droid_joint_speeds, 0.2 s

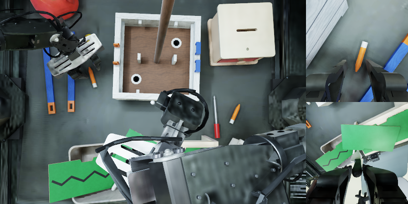R joints 7 23 -47 11 104 127, -110 9 309, -20 12 -97, -43 -90 -3, 18. L joints 31 6 38 -18 45 -81, 111 174 21, -19 -13 -97, -56 83 -1, 35. Camera -2 3 701, 3 -3 -100, 0 -100 3

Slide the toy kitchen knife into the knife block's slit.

[-0.14, -0.13, 0.26, 0.06, 0.11, -0.03, 1.00, -0.01, -0.01, 0.01, 0.04, -0.01, -0.07, 0.44]
